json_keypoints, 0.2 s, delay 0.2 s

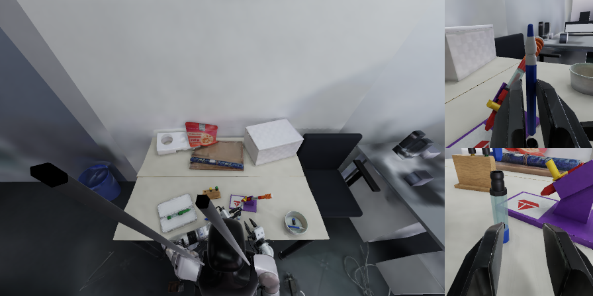R 231 -124 49, 89 46 -5, 46 -89 -1, 28. L 263 -74 148, 54 -83 14, -84 -54 -1, 7. Camera -77 16 1019, 66 0 -75, 1 -100 0
{"right": {"points": [124.3, -178.5, 55.2, 220.0, -102.4, 49.7, 241.8, -145.0, 49.0]}, "left": {"points": [198.3, 26.1, 131.7, 251.2, -81.2, 148.0, 273.9, -66.6, 148.1]}}

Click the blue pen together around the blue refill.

{"right": {"points": [122.9, -162.3, 43.4, 214.2, -80.8, 43.2, 238.6, -122.4, 42.9]}, "left": {"points": [198.2, 26.0, 131.8, 254.1, -79.5, 148.2, 270.9, -68.6, 148.3]}}
